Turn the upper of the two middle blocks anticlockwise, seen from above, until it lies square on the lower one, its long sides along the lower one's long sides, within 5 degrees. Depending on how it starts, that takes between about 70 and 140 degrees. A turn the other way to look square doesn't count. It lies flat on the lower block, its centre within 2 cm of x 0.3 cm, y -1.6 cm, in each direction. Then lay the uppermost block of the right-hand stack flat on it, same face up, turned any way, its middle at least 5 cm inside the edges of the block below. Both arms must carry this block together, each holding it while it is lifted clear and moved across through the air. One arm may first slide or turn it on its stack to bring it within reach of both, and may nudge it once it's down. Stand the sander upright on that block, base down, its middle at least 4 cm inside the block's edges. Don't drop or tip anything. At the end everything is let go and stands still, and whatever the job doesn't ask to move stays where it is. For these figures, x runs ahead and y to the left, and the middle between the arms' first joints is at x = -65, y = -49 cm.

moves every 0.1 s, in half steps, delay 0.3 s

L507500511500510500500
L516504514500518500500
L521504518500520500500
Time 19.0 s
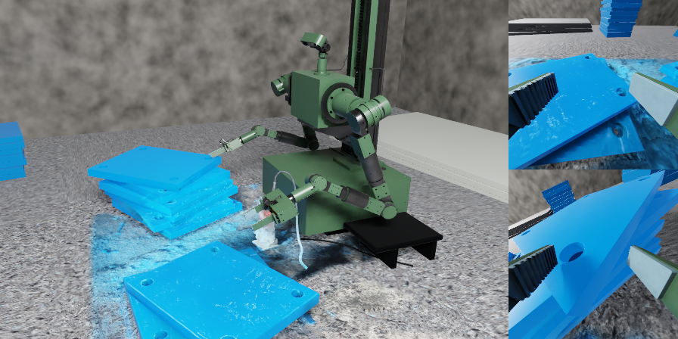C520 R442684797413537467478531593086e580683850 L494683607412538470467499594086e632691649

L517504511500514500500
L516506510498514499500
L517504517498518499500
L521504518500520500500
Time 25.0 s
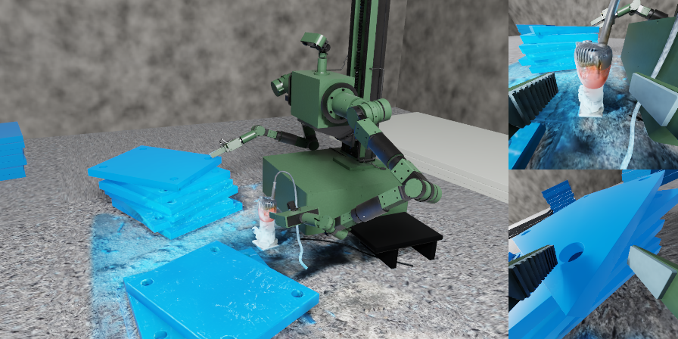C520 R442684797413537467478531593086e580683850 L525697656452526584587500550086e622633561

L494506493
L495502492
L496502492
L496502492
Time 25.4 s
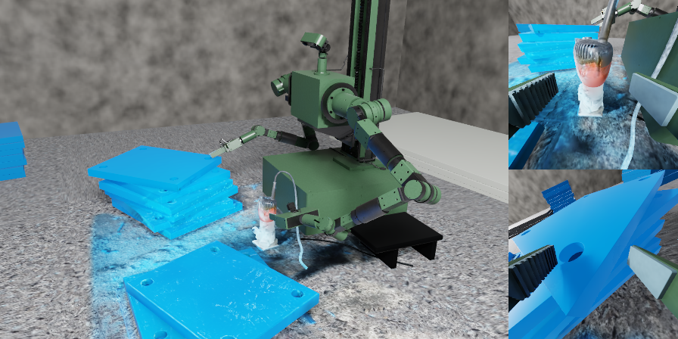C520 R442684797413537467478531593086e580683850 L525699656452526584586499550086e622634562

L496502492
L498502495
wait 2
L495510507
L491518514
L490520516
L491516512
L491516514
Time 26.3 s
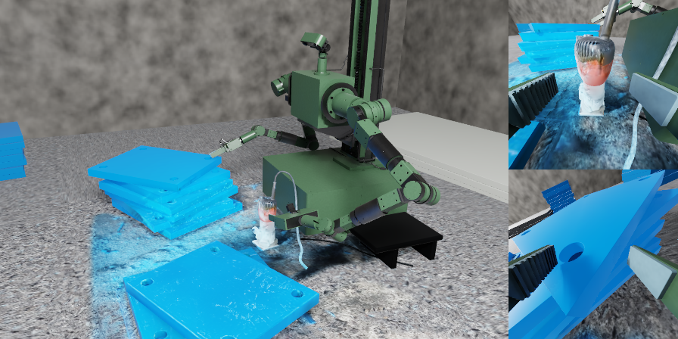C520 R442684797413537467478531593086e580683850 L523700657452527583586500550086e622636563

L490518516
L490520516
L491516512e500530517
L490514516e502532518
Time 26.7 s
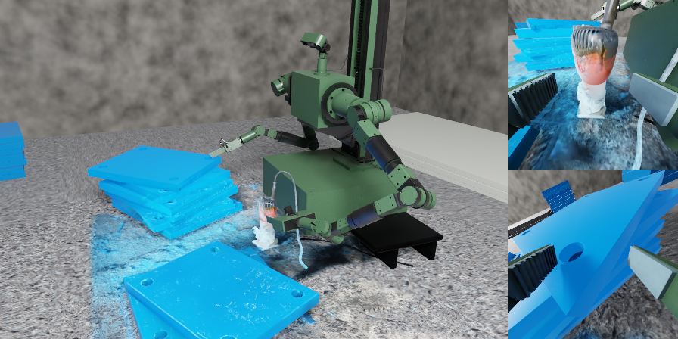C520 R442684797413537467478531593086e580683850 L522704660452527583586500550086e620641565

L491516520
L489516519
L487516519
L486516520
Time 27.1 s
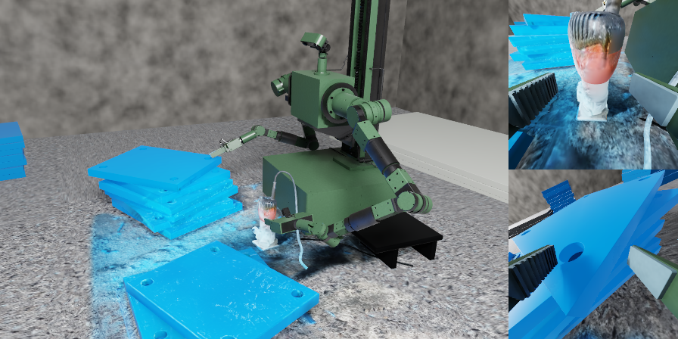C520 R442684797413537467478531593086e580683850 L520707662452527583586500550086e620646567

L490512516
L491508514
L491508514e500526517
L490508516e501528520
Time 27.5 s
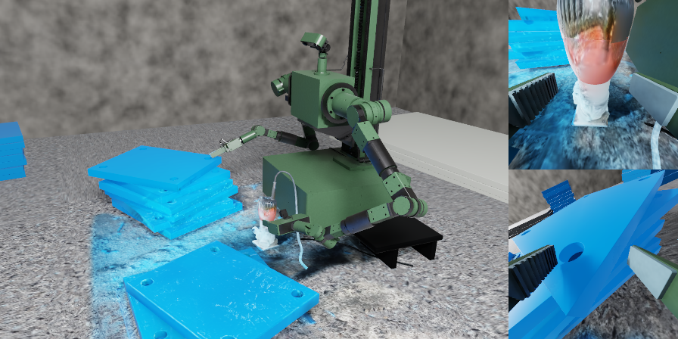C520 R442684797413537467478531593086e580683850 L518711667452527583587500550086e617651570

L492508516
L493506514
L491506512
L493504508
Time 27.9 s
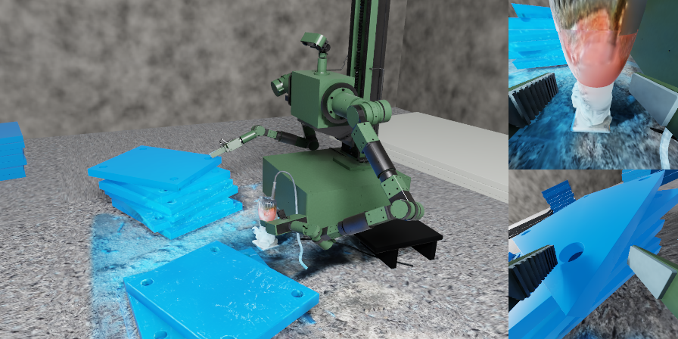C520 R442684797413537467478531593086e580683850 L516713670452527583587500550086e617655573

L495504507
L495504509e502516513
L495504509e503516514
L495502507
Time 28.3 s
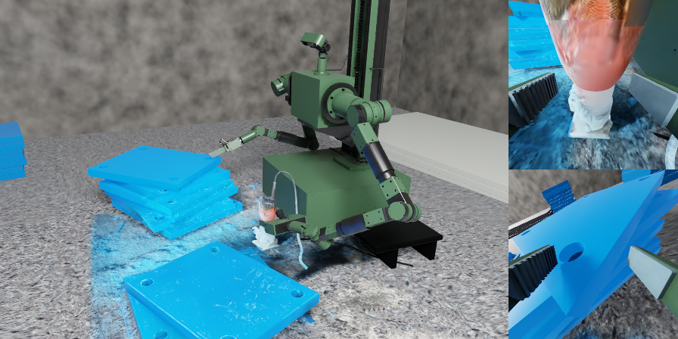C520 R442684797413537467478531593086e580683850 L515714672452527583587500550086e616657575

L495502507
L495502507
L495502507
L495502507
